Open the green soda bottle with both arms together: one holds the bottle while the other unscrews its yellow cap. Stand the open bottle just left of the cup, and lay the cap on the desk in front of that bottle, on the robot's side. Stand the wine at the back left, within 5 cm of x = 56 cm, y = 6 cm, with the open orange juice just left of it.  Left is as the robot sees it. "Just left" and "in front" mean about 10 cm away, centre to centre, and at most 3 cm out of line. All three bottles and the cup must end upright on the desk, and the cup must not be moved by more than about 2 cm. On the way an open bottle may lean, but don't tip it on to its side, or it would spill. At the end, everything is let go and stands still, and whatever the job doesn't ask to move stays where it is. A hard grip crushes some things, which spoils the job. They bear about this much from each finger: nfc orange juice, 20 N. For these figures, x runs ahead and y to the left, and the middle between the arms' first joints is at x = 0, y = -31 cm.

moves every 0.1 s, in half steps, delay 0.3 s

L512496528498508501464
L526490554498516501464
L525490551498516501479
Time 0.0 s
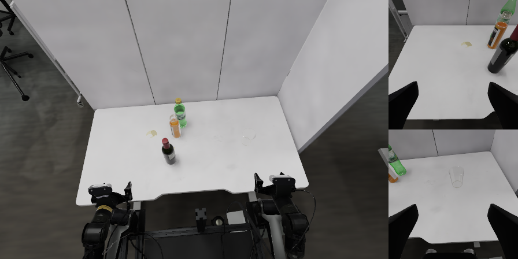C560 R570706317492550586599509504099 L415710308494557582600500507100

L531488559498516500500
L535490568496518499500
L540486580498520500500
L544482583498518500500
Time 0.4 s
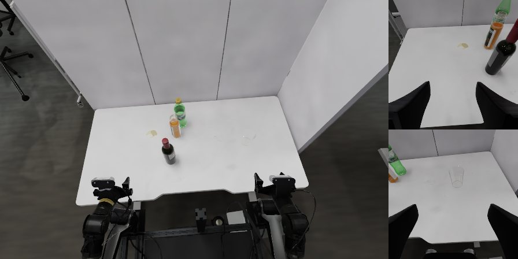C560 R570706317492550586599509504099 L417709315498559581600502500065

L539476586500514500500
L539474586500512500500
L539472586502512499500
L541474584501512496500
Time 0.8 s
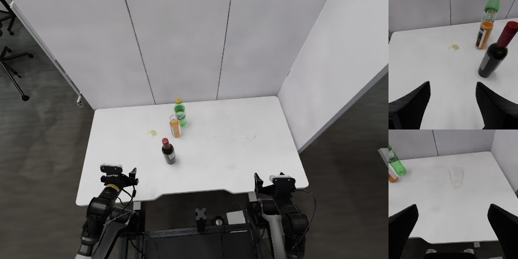C560 R570706317492550586599509504099 L424708327506562578599503490065

L544474583501512496500
L544474583500512498500
L541476584500510498500
L543478585500510498500
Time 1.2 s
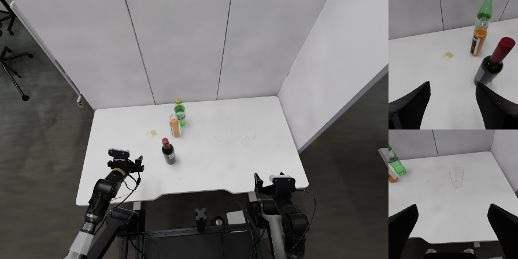C560 R570706317492550586599509504099 L430705340511564576598503483065

L546482583499510498500
L548484584499508498500
L548486582499508498500
L550492582499508498500
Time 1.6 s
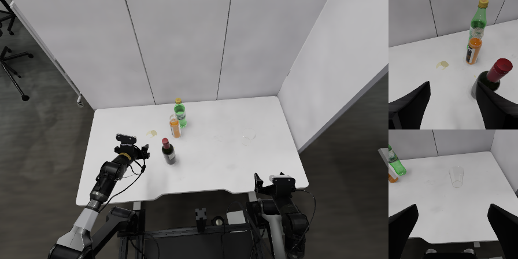C560 R570706317492550586599509504099 L436703353515565575598503478065

L551490580499510498500
L553494579499510498500
L558504574499510498500
L558512565499510498500
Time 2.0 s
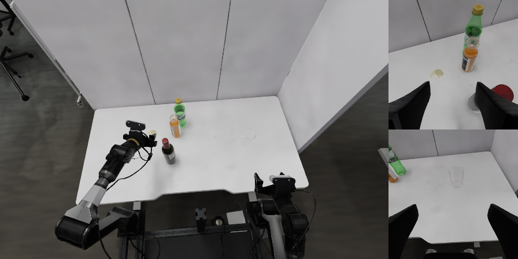C560 R570706317492550586599509504099 L443703367517568571596503474065

L552514556499510498500
L545510546499508498500
L539508536500506498500
L534506529
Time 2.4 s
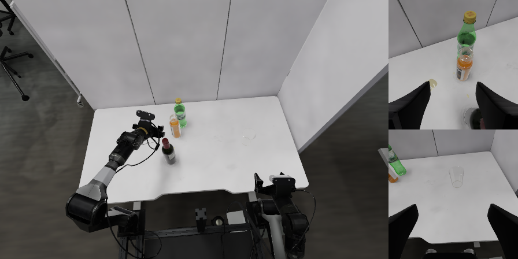C560 R570706317492550586599509504099 L451706377521570569595503468065

L529506524501504496500
L523502522
L520500519502504499500
L522500518
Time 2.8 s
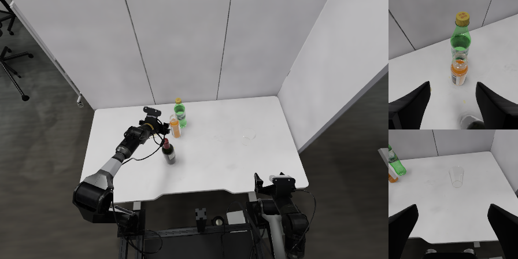C560 R570706317492550586599509504099 L456708382523571567594502465065

L522500518
L522500518501504496500
L517498514
L512496511
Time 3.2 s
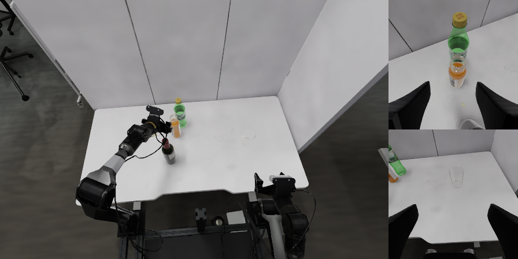C560 R570706317492550586599509504099 L458710384524571566593502464065

L508496508
L507494506
L507494506
L507494506
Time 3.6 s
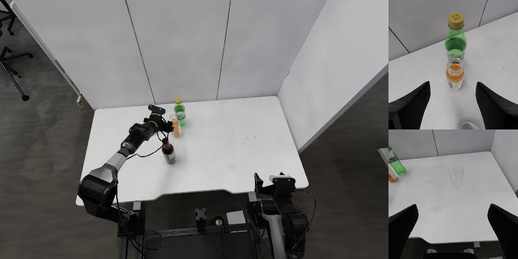C560 R570706317492550586599509504099 L459710385525571566593502462065

L505496505
L503496503
hold
hold
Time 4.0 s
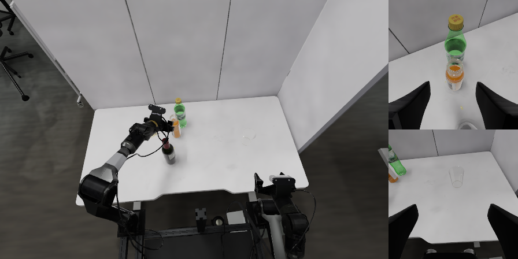C560 R570706317492550586599509504099 L460710385526570566593501463065

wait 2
L510520519
L518540537
L525554551
L528558556
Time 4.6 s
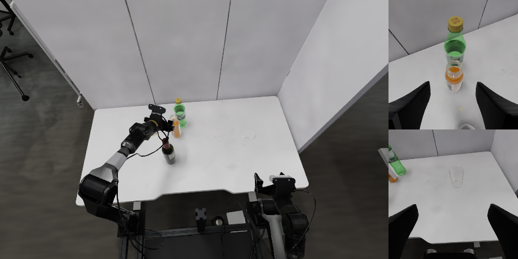C560 R570706317492550586599509504099 L460710386526570566593501463065

L519538542
L516532537502500500495
L514530536502500500495
L513528532502500500494
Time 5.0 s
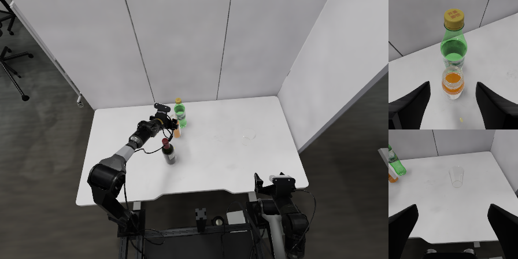C560 R570706317492550586599509504099 L464720394526571566593501462065

L510524527502500500494
L506512516502500500494
L502502509502500500494
L500498502502500500494
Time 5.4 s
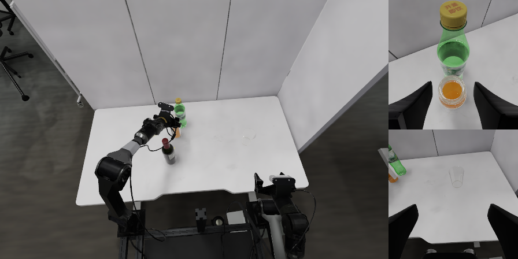C560 R570706317492550586599509504099 L467725400526571566593501462056

L500498500502500500494
L500498500501500502494
L498498500500500502494
L498500500500500502494
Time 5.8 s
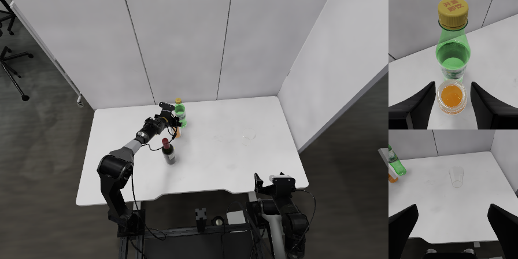C560 R570706317492550586599509504099 L467725401527570566593501462047

L498500500500500500494
L499500498500500500494
L499500498500500500494
L498500500500500500495
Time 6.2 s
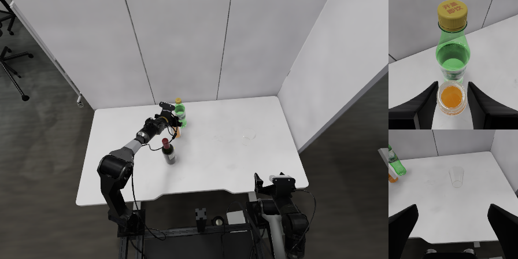C560 R570706317492550586599509504099 L467725401526570567593501462038

hold
hold
hold
L499500498500500500507
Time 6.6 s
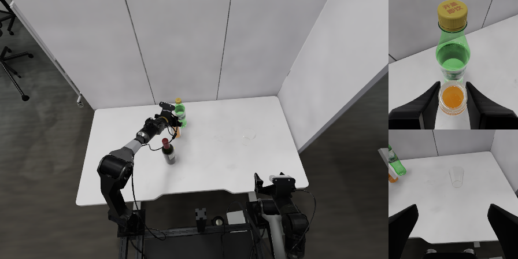C560 R570706317492550586599509504099 L467725401526570567593501462034

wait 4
L498482500
L500464500
L500448500
L501432502
L502434509507500498500
L505438514512500495500
L504448515514500495500
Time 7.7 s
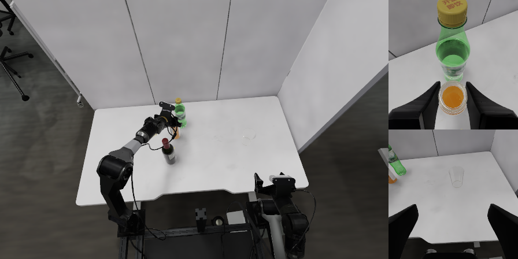C560 R570706317492550586599509504099 L466725399525574562592501462034

L504454515512500495500
L506456516512498495500
L507454514512498495500
L505460514512498495500
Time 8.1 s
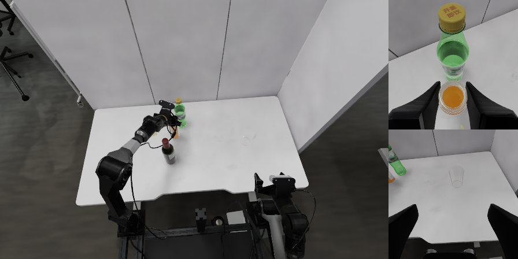C560 R570706317492550586599509504099 L466723399525574562592502461034

L502474509509500496500
L501486506
L501496504
hold
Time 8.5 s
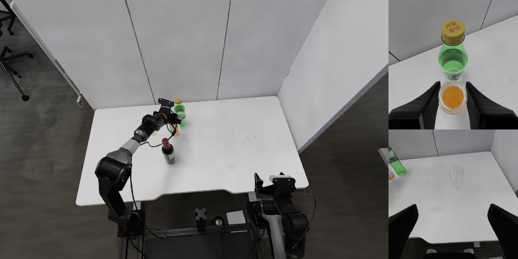C560 R570706317492550586599509504099 L467718400526571566593501462034

hold
hold
hold
hold
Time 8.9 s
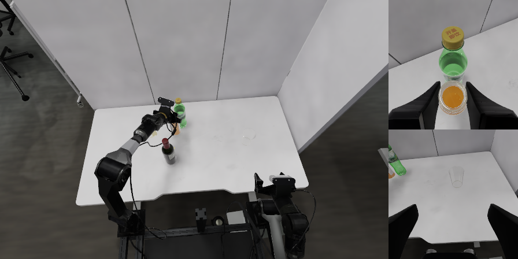C560 R570706317492550586599509504099 L467717401526570566593501462034

hold
L473502502498494500500
L447502506498488500500
L424502508498482500500
L411504509498480501500
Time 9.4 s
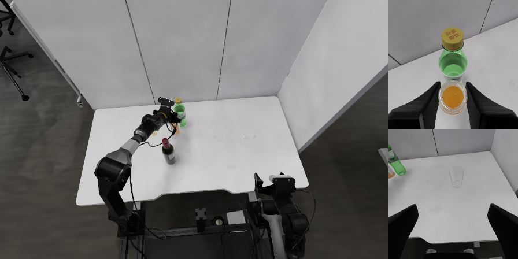C560 R570706317492550586599509504099 L467717401526570567592502462034

L409504509498478500500
L439504506498486500500
L439504506500486500500
L429504505500484500500
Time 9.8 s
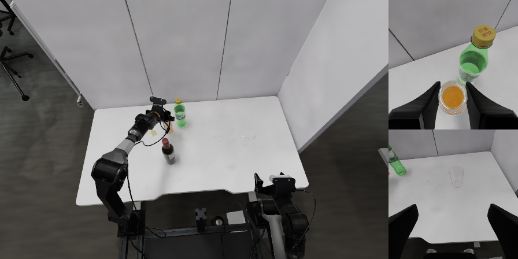C560 R570706317492550586599509504099 L454717403519570569596501472034

L418504507498480500500
L437504503498486500500
L437502505498484500500
L431504506498484500500
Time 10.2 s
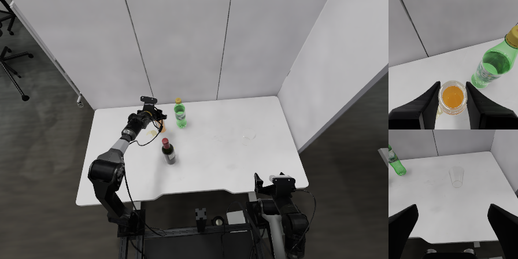C560 R570706317492550586599509504099 L442717405513570571598502481034

L420504507498480500500
L439502504498486500500
L437502505498484500500
L428502507498484501500
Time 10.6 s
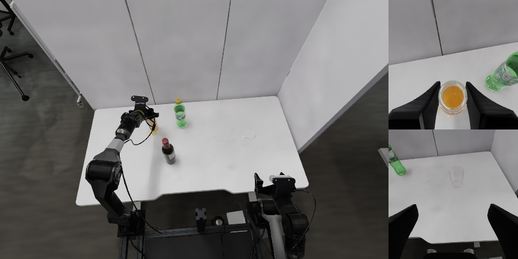C560 R570706317492550586599509504099 L431717406506570571599502490034

L419502511498480500500
L438506508496486499500
L437512507496486499500
L428514507496484501500
